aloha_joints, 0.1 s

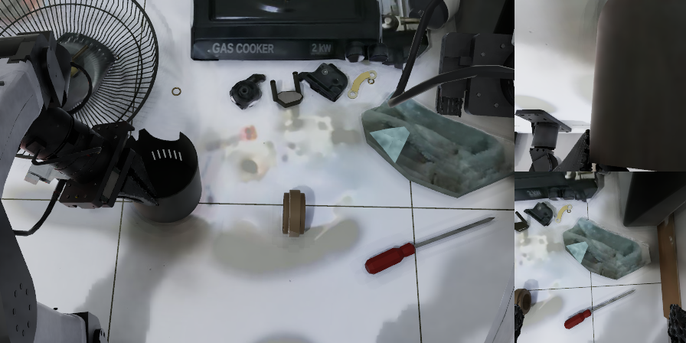R joints -14 77 100 -84 -6 -13, 277 -227 303, 47 -1 -88, 0 -100 1, 94. L joints 11 88 58 -77 33 -64, 204 126 99, -14 -59 -80, 98 -20 -3, 5. Camera -42 -29 825, 37 3 -93, 9 -100 0
[0.191, 1.541, 1.014, -1.337, 0.583, -1.115, 0.06, -0.240, 1.352, 1.738, -1.470, -0.102, -0.226, 1.00]

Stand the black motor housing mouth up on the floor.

[0.182, 1.586, 1.054, -1.364, 0.564, -1.132, 0.38, -0.240, 1.352, 1.738, -1.470, -0.102, -0.226, 1.00]
